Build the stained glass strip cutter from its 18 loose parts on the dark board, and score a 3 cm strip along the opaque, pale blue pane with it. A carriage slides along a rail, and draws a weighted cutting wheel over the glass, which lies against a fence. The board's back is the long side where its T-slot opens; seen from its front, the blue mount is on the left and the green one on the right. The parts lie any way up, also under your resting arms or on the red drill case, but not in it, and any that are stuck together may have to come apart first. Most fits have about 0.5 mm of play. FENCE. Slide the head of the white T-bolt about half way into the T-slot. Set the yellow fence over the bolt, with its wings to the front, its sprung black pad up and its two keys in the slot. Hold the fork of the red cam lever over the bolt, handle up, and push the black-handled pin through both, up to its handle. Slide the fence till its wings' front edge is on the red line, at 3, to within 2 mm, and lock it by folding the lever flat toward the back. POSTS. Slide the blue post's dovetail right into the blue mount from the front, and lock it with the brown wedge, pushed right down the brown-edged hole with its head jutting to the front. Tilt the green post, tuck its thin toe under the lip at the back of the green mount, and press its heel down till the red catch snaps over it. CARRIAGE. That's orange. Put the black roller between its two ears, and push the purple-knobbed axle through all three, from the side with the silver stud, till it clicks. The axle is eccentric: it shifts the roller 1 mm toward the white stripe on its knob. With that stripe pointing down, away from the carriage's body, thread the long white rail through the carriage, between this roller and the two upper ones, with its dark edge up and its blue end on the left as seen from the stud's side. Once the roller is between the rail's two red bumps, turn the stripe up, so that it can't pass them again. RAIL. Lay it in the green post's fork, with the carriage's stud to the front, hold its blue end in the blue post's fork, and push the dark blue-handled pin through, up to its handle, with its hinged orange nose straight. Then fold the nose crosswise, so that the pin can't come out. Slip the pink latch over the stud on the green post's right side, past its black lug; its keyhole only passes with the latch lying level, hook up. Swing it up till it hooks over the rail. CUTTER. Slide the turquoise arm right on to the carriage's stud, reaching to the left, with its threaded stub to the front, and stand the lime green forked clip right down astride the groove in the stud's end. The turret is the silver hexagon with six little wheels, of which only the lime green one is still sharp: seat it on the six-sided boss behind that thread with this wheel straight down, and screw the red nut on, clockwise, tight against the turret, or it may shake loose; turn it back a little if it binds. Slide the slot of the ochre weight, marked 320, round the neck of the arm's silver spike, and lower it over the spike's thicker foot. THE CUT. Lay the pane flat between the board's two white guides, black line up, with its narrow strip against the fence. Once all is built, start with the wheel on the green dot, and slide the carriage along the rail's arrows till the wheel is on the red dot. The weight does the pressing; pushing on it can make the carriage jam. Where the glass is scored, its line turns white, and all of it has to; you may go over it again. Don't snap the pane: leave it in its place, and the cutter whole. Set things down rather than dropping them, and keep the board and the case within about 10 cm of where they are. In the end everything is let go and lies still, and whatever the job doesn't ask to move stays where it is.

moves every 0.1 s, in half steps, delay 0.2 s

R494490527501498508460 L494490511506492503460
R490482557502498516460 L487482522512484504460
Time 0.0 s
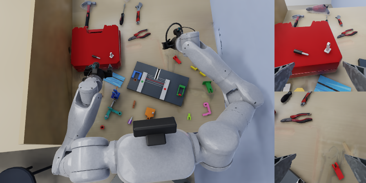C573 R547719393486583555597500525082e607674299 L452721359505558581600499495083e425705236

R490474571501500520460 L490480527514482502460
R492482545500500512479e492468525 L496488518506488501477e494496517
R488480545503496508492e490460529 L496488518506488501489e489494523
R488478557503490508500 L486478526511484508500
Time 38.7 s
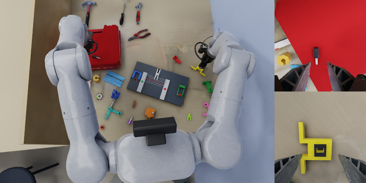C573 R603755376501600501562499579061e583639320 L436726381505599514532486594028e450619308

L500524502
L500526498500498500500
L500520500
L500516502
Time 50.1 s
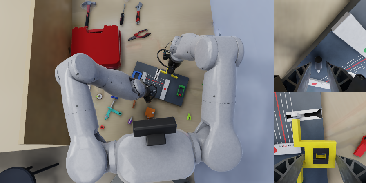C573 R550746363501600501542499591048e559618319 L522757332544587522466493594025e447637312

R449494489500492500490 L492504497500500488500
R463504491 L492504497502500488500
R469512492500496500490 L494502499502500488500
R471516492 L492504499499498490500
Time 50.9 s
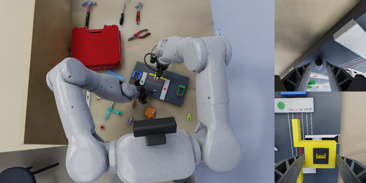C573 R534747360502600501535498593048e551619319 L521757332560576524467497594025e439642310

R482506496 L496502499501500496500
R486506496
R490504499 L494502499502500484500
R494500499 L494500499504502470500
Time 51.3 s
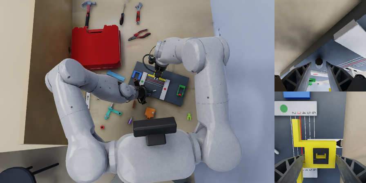C573 R532749359501600501534499594048e550620319 L520757331563574524467497594025e436644309

R494500499 L486508498501498482500
R494500497 L490508499e502504500
R496500497 Le509494505
hold
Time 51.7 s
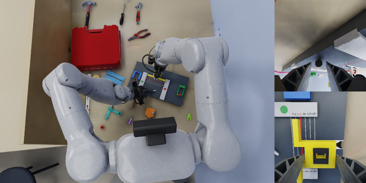C573 R532749359501600501534499594048e550620319 L520756331573564525467500595025e433648308

hold
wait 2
L504504503
L510506503500498500500
L512508504500496500500
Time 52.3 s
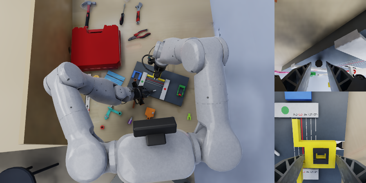C573 R531749359501600501534499594048e550620319 L520757331572564525467500594025e435647308

L514506502500496500500
L512504502
L508502501500498500475
L502502500500498500475
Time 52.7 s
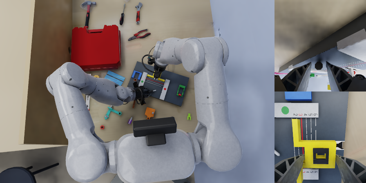C573 R531749359501600501534499594048e550620319 L522758332572564527465500594025e436649309

L502500498500500500487
L502500498500500500489
L502500498500500500489
L502500498500500500489
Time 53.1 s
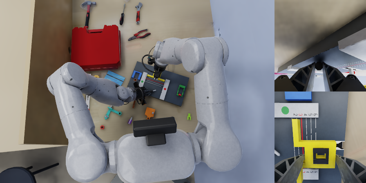C573 R531749359501600501534499594048e550620319 L522758332571564528464500593011e436649309

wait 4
R500504500
R500506500
R500510500
R500510500
R500510500
R500510500
R500510500
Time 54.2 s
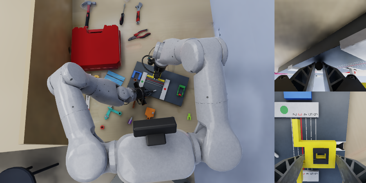C573 R531751359501600501534499594048e550621319 L522758332571564528464500593011e436649309

R500510500
R500510500
R500510502
R500514502
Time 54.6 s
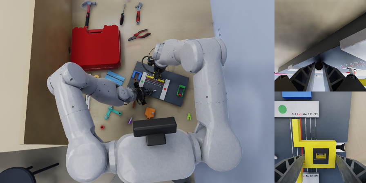C573 R531752359500600501534499594048e550623320 L522758332571564528464500593011e436649309

R500518500
R502518498
R502516500
R502512500
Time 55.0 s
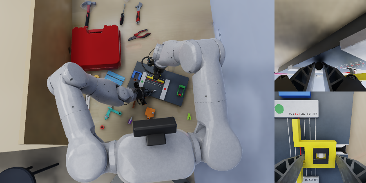C573 R531755359500600501534499594048e550625320 L522758332571564528464500593011e436649309

R502508500
R502506500
R502506500
R502508500
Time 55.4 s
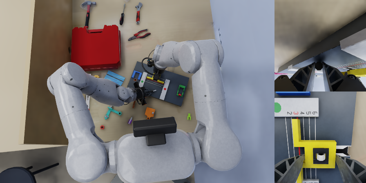C573 R531757359500600501534499594048e550627321 L522758332571564528464500593011e436649309

R502510502
R502510502
R500508498
R501506496
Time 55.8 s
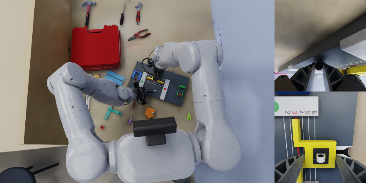C573 R531758359500600501534499594048e550627321 L522758332571564528464500593011e436649309

R501504496
R501504496
R501504496
R501504496
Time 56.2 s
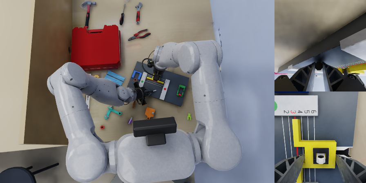C573 R531759359500600501534499594048e550628321 L522758332571564528464500593011e436649309

R501504496
R501504496
R501504496
R501504496
R501504496
R501504496
R501504496
R501504496
R501504496
R501504496498500500515
R501504496498500500515
R501504496498500500513
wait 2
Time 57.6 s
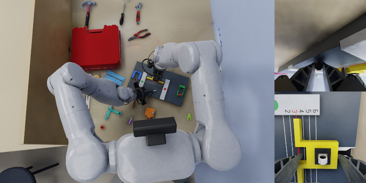C573 R531759358500600500534499594061e550628321 L522758332571564528464500593011e436649309

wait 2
R502482500
R500464500
R500454502
R500454502
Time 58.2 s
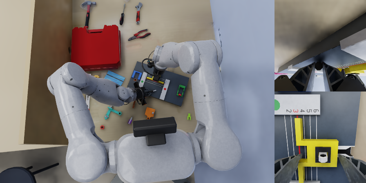C573 R531757358501600500534500594061e550627321 L522758332571564528464500593011e436649309

R520468515509508511471
R542482528515514522471
R562494531515520524482 L499478506502506500490
R566496532515522524500 L498456514506510501490
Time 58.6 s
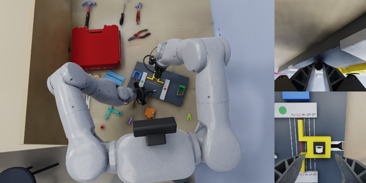C573 R533750360495600504536498593042e554621319 L522758332571564528464500593011e436649309

R562500531515522524500 L495464534514518500490
R564500531515522524500 L494486542516526500490
R563502529515520524500 L491500549518528503490
R565506527515520524500 L493500551520528503490
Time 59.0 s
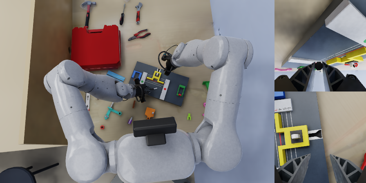C573 R544750367479596517549495587032e569620319 L523752335574563523475495597011e436644309

R565508529515522524500 L493500550520528503490
R566510532515522524500 L492502545518528501490
R567516530515522524500 L492502545518528501490
R567522528515520524500 L491504547518528503490e533512511
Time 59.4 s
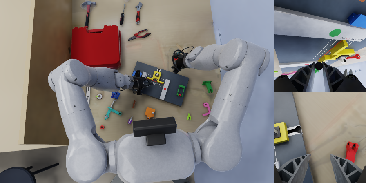C573 R556750374466588531561495579032e583625317 L522752344578561515496481598011e440645310

R561532525513520524500 L494502544518526503490e535514509
R549536523511518520500 L495502538516522502490
R540536516510514516500 L496502530512518502490
R523522507505506509500 L498504516506510501490
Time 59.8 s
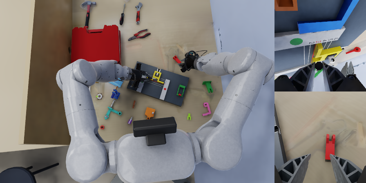C573 R567754380456578545571499570032e594635315 L521752352580560507515469594011e445648312

R510510499 L497502518508512501490
L497500522510518501490
L496500530512516502490
L499502520508510501490
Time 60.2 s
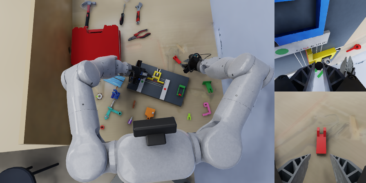C573 R571758381455574549574500568032e597641314 L520752356580560501525464590011e448651312

L500504514504508501490
L500504512504508499490e499528496
L500506514506506499490e497530495
L500504514504506499490
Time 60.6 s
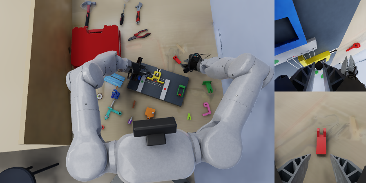C573 R571758381454574549574500568032e597641314 L520752360579561498533460585011e451655312

L498504514504508499490
L500504514506506499490
L501504506
hold
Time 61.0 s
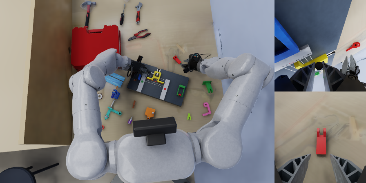C573 R571758381454574550574500567032e597641314 L519753363579561496538457582011e452660312

hold
hold
R495508507
R492514511
R488518510
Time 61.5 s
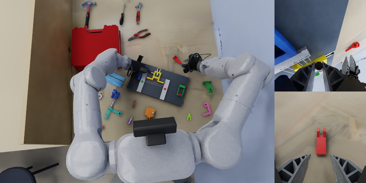C573 R571758382454574550574500567032e597642314 L520754363579561496538456581011e452661312

R491512505
R492510503
R493512505
R491512507
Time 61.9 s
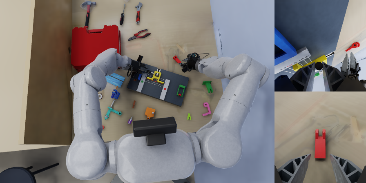C573 R570760384454574550574500567032e596644315 L520754363579561496538456581011e452661312

R491512505
R491512505
R493510503
R496506501500500500468
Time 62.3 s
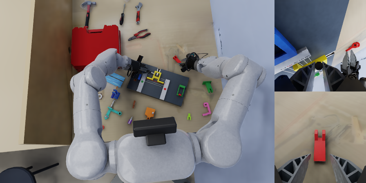C573 R569762385455574550574500567032e595646316 L520754363579561496538456581011e452661312

R498502500500500500468
R498502500500500500482
R498502500498500500482
R498502500498500500482
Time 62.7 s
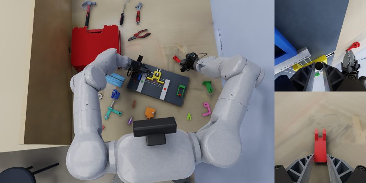C573 R568763385455574550574500567019e594647316 L520754363579561496538456581011e452661312

hold
hold
hold
hold
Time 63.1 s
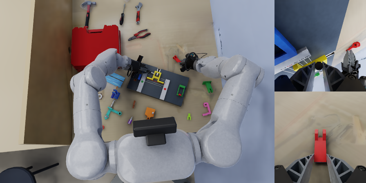C573 R568763385455574550574500567019e594646316 L520754363579561496538456581011e452661312

R500476500
R500450500
R496412499506490489490
R491390495507480479490
R480376497507474477490
R478374499510474475490
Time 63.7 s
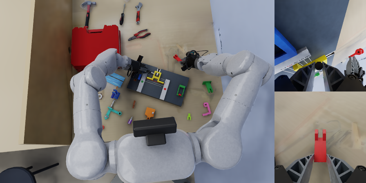C573 R567753383456577547570496571019e594636315 L520754363579561496538456581011e452661312

R478390497510474473490
R478406495510472473490
R479426493510472473490
R479440491508474473490
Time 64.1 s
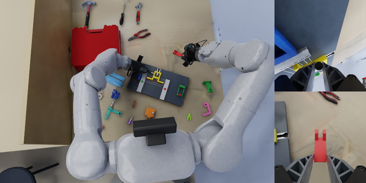C573 R563732381463582542553482583019e589614311 L520754363579561496538456581011e452661312

R479454489506474473490
R479462491508472473490
R479472489508472473490
R480476487508474473490
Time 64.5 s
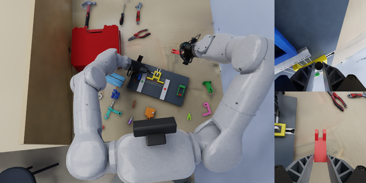C573 R559722378471587540532470590019e579603307 L520754363579561496538456581011e452661312

R480482487506474473490
R480486487506472473490
R477490489508472473490
R476492486506472473490
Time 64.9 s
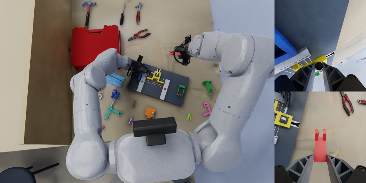C573 R556718375481590539507462592019e568597305 L520754363579561496538456581011e452661312

R476496484506472473490
R475496488508472473490
R476498486506472473490
R476498486506472473490
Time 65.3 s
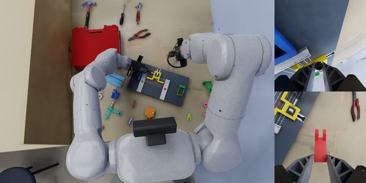C573 R552717372492591540481459589019e557594303 L520754363579561496538456581011e452661312

R476500484506472473490
R476500484506472473490
R474502486506472473490
R474504486506472473490e471502490
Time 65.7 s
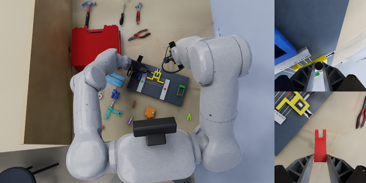C573 R548718370502590543456462582019e546594300 L520754363579561496538456581011e452661312

R476510484506470473490e482504496
R474512482503472476490
R474518482503474476490
R474522484506472475490e477516505
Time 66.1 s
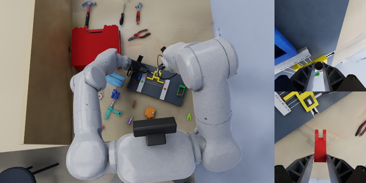C573 R544719367511587548434470569019e539595299 L520754363579561496538456581011e452661312

R476532483504472472490e486524516
R475542478502474474490
R476548481504474474490
R476548484503476478490e477544523
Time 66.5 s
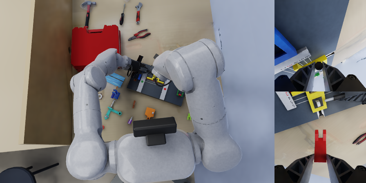C573 R540724364518582554417482554019e533599300 L520754363579561496538456581011e452661312

R482538487502482484490e502532529
R483532492499490492490
R484528496499494494490
R484522500501494496490e513522522
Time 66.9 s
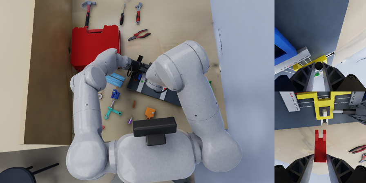C573 R536731362521578559409494540019e528606303 L520754363579561496538456581011e452661312

R486518498501494496490e524518528
R490516497
R492514499500498500490
R492512501500498498490
